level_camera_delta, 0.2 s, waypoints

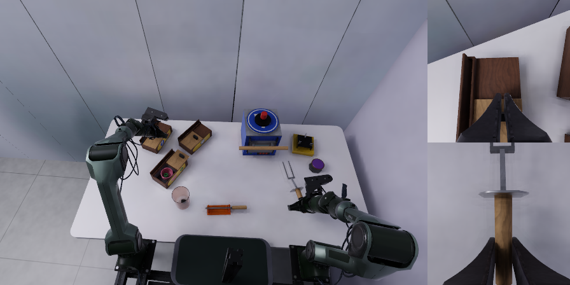R 343 917 331, -5 94 35, 99 -1 17, 18. L -266 904 678, 23 81 55, 92 1 -39, 3. Camera 981, 0 83 56, 100 0 0

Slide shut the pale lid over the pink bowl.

R521484490508525499482 L531475460492507503499
